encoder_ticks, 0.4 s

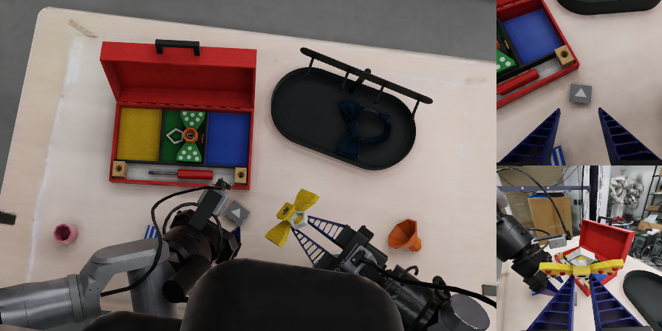R joints 14 -42 32 -100 -149 37 133, 240 -60 210, 50 86 -8, 86 -50 0, 22. L joints -10 40 -64 -112 -7 52 31, 240 69 61, 48 -31 -82, -39 -91 12, 56. Camera 137 10 1222, 18 2 -98, 14 -99 0
2207,1571,2413,912,355,2468,3562,22,1931,2498,1322,774,1965,2634,2404,56

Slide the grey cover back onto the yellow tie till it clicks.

2207,1571,2413,912,355,2468,3562,0,1923,2484,1295,795,1920,2643,2433,56
